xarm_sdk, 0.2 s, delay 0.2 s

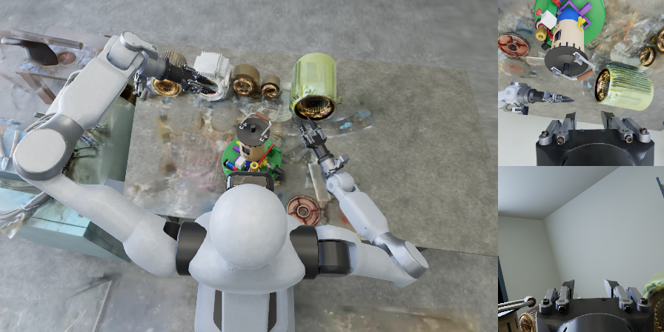R 573 -218 284, 87 45 21, 49 -83 -28, 47. L 539 136 500, 21 -73 -65, 96 29 -2, 37. Camera -170 2 1291, 46 0 -89, 2 -100 1
right.set_servo_cartesian([573.3, -218.2, 283.9, -53.0, -69.8, -98.0])
right.set_gripper_position(445)
left.set_servo_cartesian([538.7, 136.0, 500.2, -178.1, 49.5, 108.5])
left.set_gripper_position(355)

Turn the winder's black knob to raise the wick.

right.set_servo_cartesian([472.5, -165.1, 147.6, -166.8, -83.0, 35.8])
right.set_gripper_position(458)
left.set_servo_cartesian([538.6, 136.0, 500.1, -178.1, 49.5, 108.5])
left.set_gripper_position(363)
